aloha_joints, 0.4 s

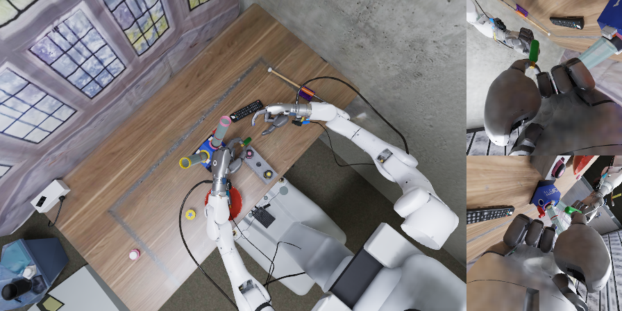R joints -61 -41 -4 -81 16 35 35, 504 -201 163, 0 95 -31, -100 3 9, 44, tips -52 -134 237, -48 -190 237, -17 -140 135, 2 -140 134, 18 -144 125. L joints 46 18 27 -84 15 -30 -13, 502 -102 201, -11 -92 -39, 97 -19 17, 8, tips -54 155 223, -54 173 223, -28 144 137, -6 147 132, 11 152 128. Camera 395 82 1123, 11 -13 -98, -74 -68 0
[0.798, 0.317, 0.468, -1.461, 0.255, -0.529, -0.228, 0.09, -0.054, 0.155, 0.223, -0.054, 0.173, 0.223, -0.028, 0.144, 0.137, -0.006, 0.147, 0.132, 0.011, 0.152, 0.128, -1.067, -0.713, -0.069, -1.409, 0.285, 0.603, 0.611, 0.47, -0.052, -0.134, 0.237, -0.048, -0.190, 0.237, -0.017, -0.140, 0.135, 0.002, -0.140, 0.134, 0.018, -0.144, 0.125]

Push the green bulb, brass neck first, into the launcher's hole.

[0.798, 0.317, 0.468, -1.461, 0.255, -0.529, -0.228, 0.00, -0.054, 0.155, 0.223, -0.054, 0.172, 0.223, -0.028, 0.144, 0.137, -0.006, 0.147, 0.132, 0.011, 0.152, 0.128, -0.995, -0.672, -0.113, -1.321, 0.306, 0.682, 0.672, 0.50, -0.052, -0.134, 0.237, -0.048, -0.189, 0.237, -0.017, -0.140, 0.135, 0.002, -0.140, 0.134, 0.018, -0.144, 0.125]
